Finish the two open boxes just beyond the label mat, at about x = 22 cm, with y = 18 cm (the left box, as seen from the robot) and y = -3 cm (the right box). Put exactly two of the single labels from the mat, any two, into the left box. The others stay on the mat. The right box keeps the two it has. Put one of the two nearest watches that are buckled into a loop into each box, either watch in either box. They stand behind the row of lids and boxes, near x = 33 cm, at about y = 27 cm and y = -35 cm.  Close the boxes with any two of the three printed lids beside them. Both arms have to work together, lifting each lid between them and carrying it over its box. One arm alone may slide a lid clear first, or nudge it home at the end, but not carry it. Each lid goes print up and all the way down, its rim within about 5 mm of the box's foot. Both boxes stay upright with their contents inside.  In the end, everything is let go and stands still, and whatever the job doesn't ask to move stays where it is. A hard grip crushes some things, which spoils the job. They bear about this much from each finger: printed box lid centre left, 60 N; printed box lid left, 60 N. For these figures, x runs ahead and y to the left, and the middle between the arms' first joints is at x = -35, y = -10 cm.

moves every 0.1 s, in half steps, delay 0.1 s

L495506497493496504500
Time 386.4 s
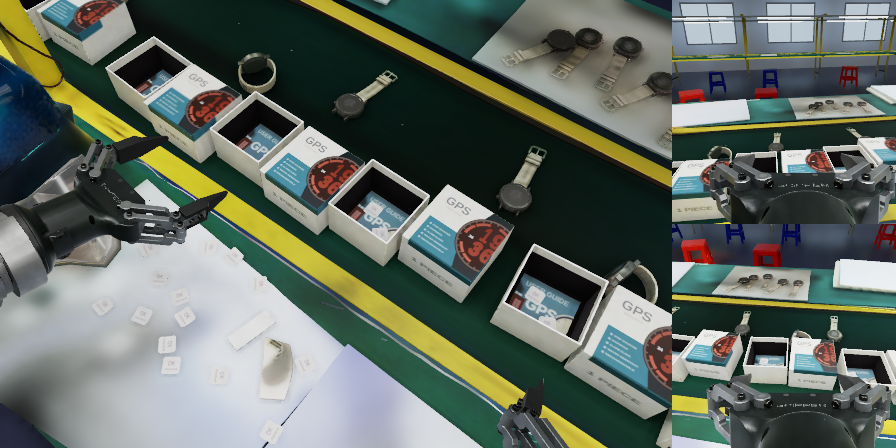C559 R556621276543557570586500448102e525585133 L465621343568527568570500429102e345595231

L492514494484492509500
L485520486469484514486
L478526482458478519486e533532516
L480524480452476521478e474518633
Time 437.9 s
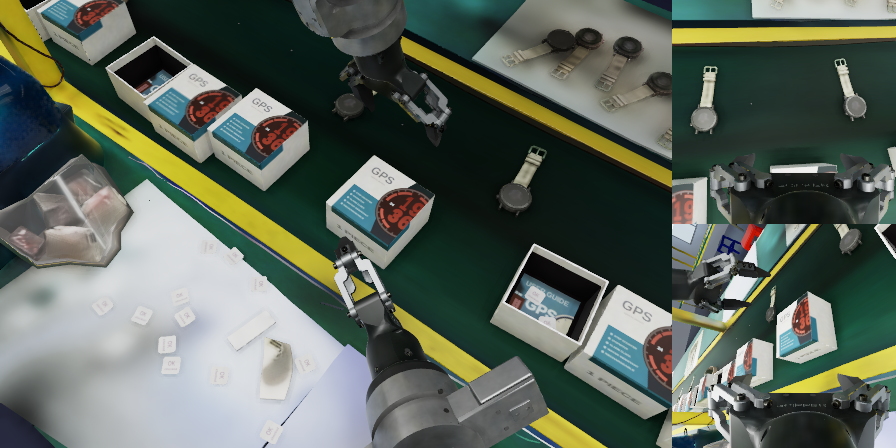C559 R507638317486551585545580459101e553584171 L522637365530595512572486432101e418527343

hold
hold
hold
hold
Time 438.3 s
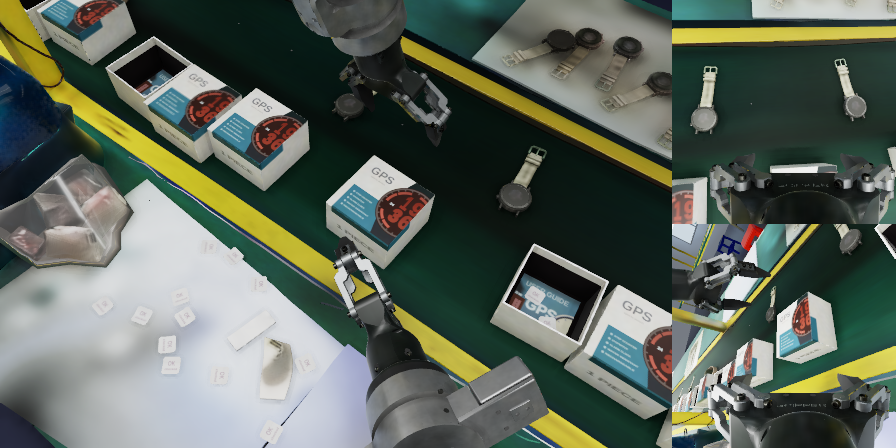C559 R507638317486551585545580459101e553584171 L522637365530595512572486432101e418527343

hold
hold
hold
hold
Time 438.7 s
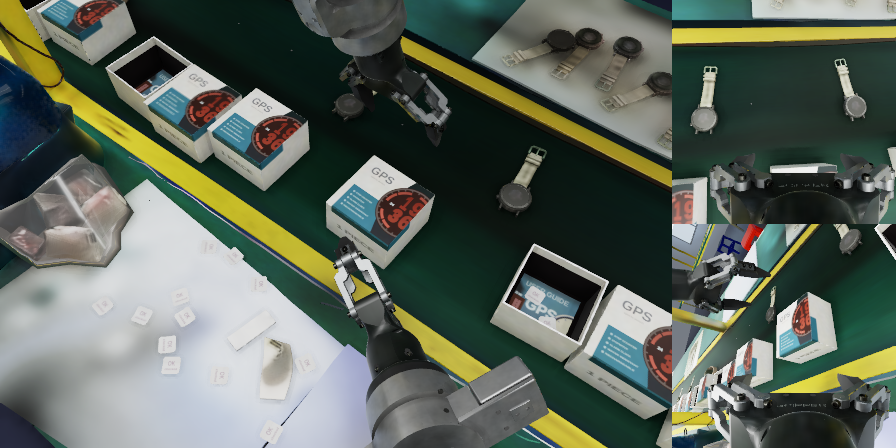C559 R507638317486551585545580459101e553584171 L522637365530595512572486432101e418527343

done
